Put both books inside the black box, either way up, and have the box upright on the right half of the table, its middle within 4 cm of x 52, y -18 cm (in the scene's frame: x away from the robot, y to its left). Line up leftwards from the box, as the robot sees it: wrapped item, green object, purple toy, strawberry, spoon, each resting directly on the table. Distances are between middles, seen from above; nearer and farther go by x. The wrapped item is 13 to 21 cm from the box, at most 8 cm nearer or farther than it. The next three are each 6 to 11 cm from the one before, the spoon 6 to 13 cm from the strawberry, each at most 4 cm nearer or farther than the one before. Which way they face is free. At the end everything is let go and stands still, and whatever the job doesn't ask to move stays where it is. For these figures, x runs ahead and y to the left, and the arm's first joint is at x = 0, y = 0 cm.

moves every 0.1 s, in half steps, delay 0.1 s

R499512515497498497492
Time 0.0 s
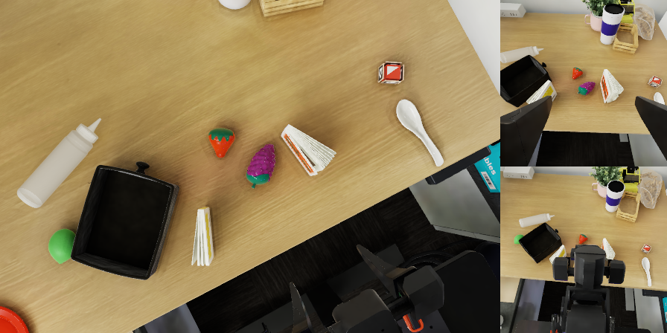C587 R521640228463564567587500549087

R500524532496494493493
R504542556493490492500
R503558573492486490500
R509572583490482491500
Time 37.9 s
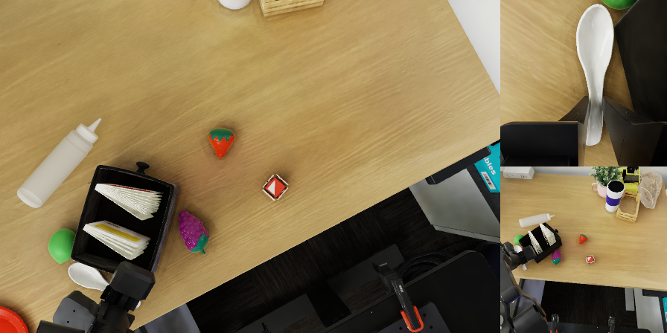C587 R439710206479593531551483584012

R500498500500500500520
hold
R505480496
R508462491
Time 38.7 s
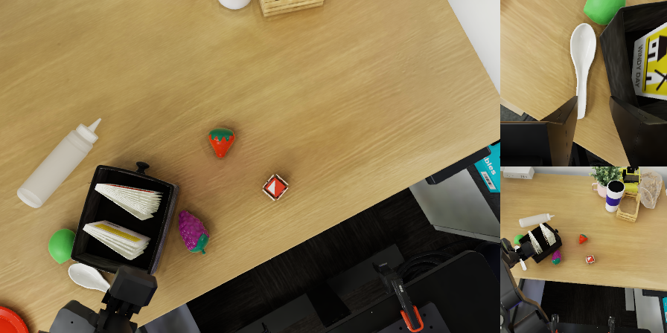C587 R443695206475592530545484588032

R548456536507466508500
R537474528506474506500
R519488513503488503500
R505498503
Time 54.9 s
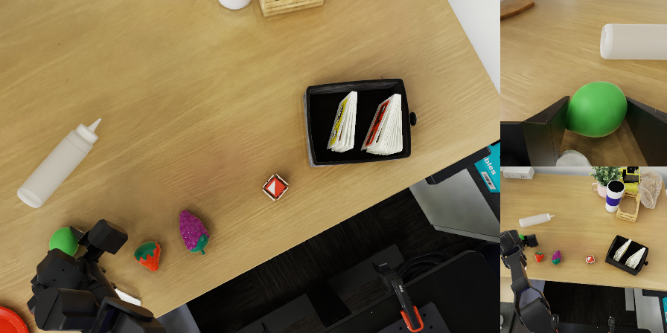C587 R415708228438558553565500576049

R503480501
R503460503
R528448520500506500490
R549444532500508500490
R582458548500512500490
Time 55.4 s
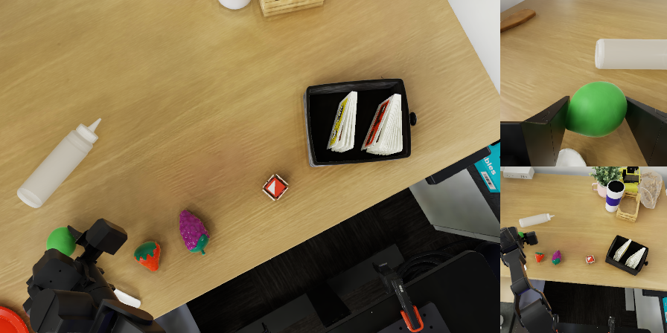C587 R418700230439558554566500575049

R604470558500516500490
R617482553500518500490
R621488546500518500490
R623498534499516498490
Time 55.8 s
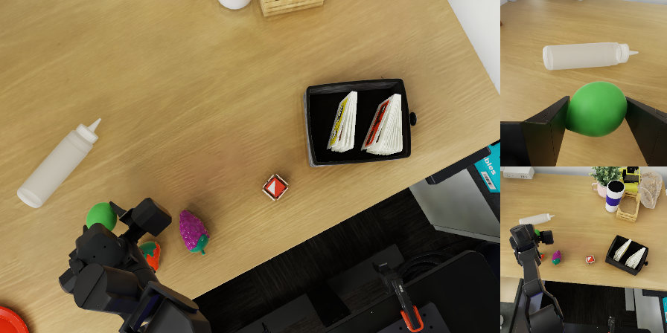C587 R438694241445558561574500567049

R626502529499516498490
R629510520500516500490
R628516511500516500490
R627526501500516500490
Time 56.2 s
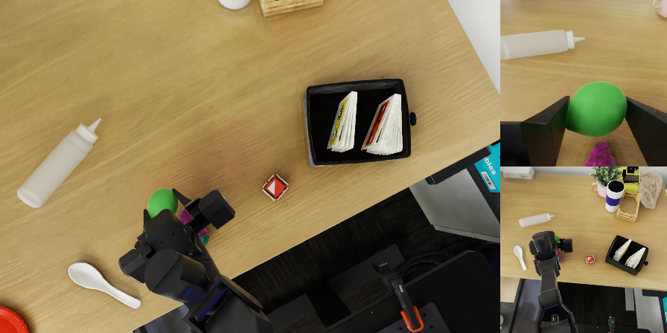C587 R464694246453558567582500558049

R625528494500516500490
R600538489500512500490
R576542489500510500490
R542542494
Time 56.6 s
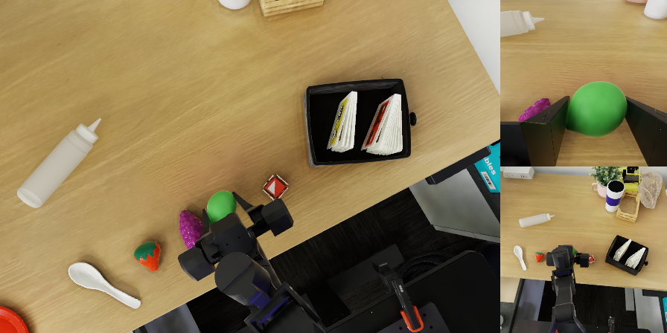C587 R486700245460558571587500549049

R518538498
R504528501
R504524499
R502512499
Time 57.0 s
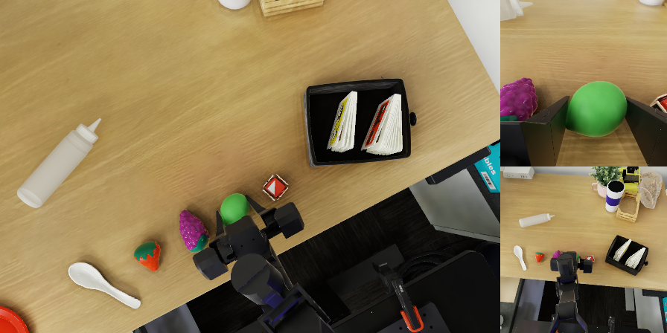C587 R490707244461558572588500548049

R500504500
hold
hold
R500500500500500500523
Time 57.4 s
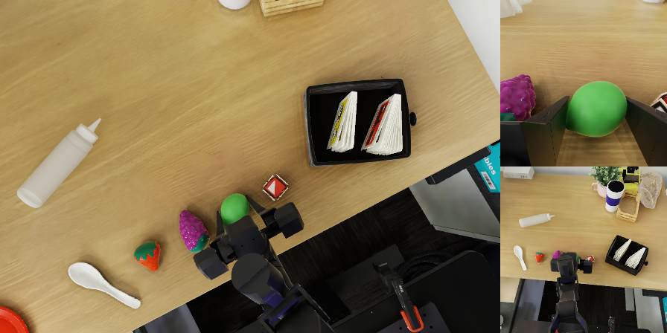C587 R490708244461558572588500548049

R500500500500500500523
R499500498500500500522
hold
R507492489
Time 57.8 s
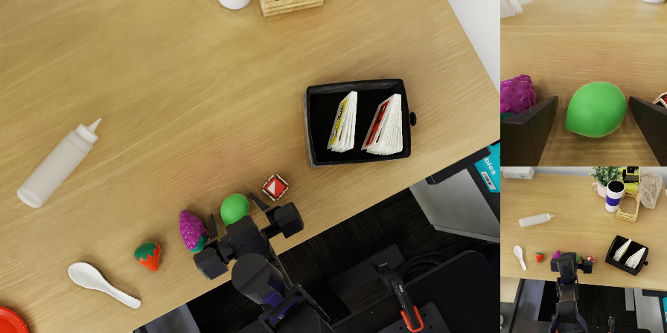C587 R490708244461558572588500548072

R512484479
R517462469
R521446461
R519436464
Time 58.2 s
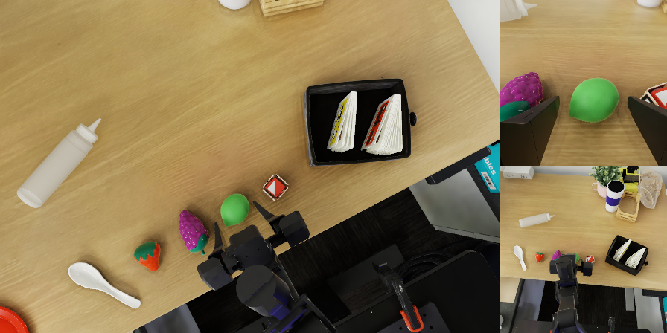C587 R492702240460558571587500549071

R517432469
R515442476
R511454484
R506476492
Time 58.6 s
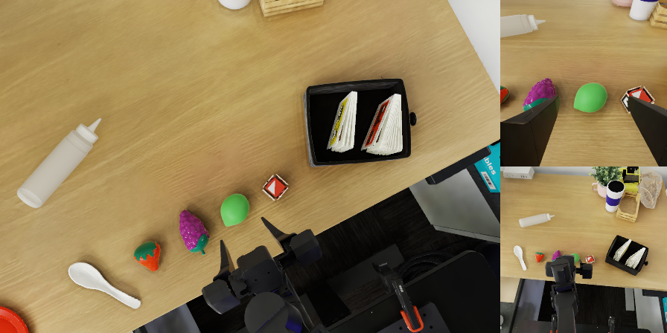C587 R495690234460558571587500549071

R503490497
hold
hold
hold
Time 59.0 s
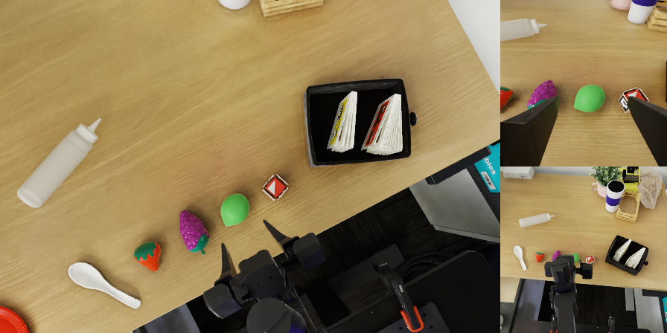C587 R496688233460558572587500549071

hold
hold
hold
hold
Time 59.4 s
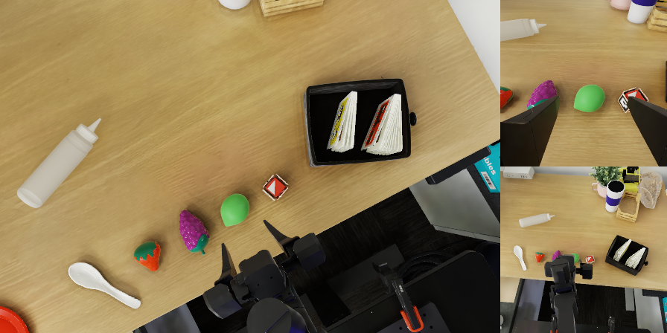C587 R496688233460558572587500549071

hold
hold
hold
hold
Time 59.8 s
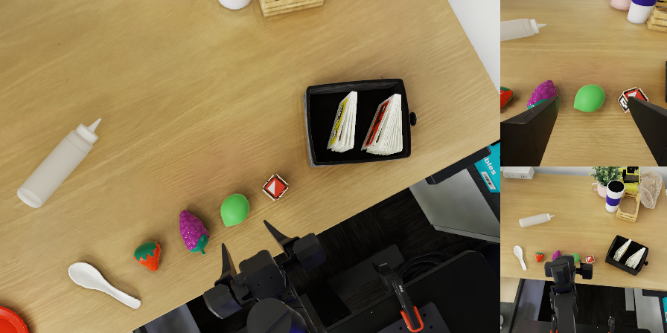C587 R496688233461558572587500549071

hold
hold
hold
hold
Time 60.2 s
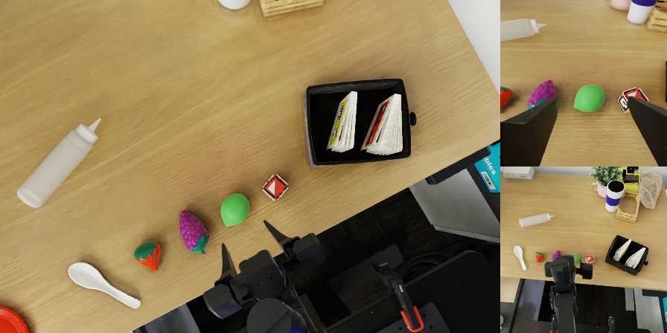C587 R496688233460558572587500549071

done
